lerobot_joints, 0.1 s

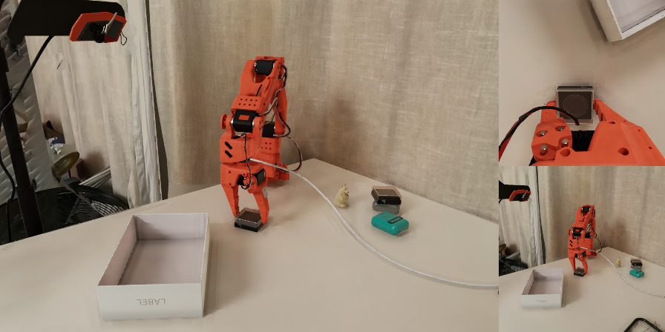R joints 50 -4 39 53 86, 113 -127 19, 2 -2 -100, -84 -54 -1, 42. Camera 578 -412 314, -79 50 -36, 53 85 1
{"j1.pos": 50.2, "j2.pos": -3.5, "j3.pos": 38.9, "j4.pos": 52.6, "j5.pos": 85.9, "grip.pos": 37}

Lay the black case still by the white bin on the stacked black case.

{"j1.pos": 50.2, "j2.pos": -3.5, "j3.pos": 38.9, "j4.pos": 52.6, "j5.pos": 85.9, "grip.pos": 24}
